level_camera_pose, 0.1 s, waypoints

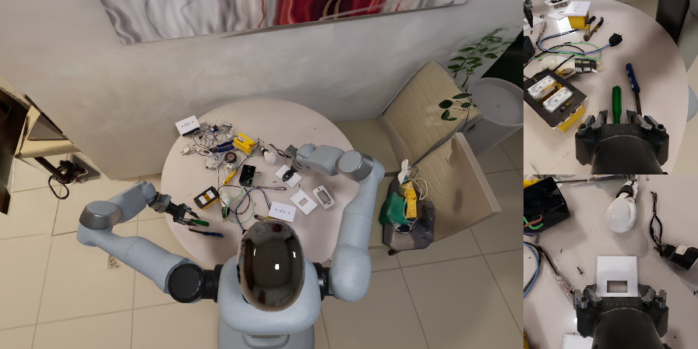R 137 1371 713, -20 97 17, 67 0 74, 80. L -316 1364 458, 65 74 -17, -24 0 -97, 38. Camera 1378, 0 89 46, 100 0 0
R534843428480597517567500574080 L421841364565574483476500403038

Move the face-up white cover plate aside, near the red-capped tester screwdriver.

R534842429480596518567500574093 L421841364565574484476499403038
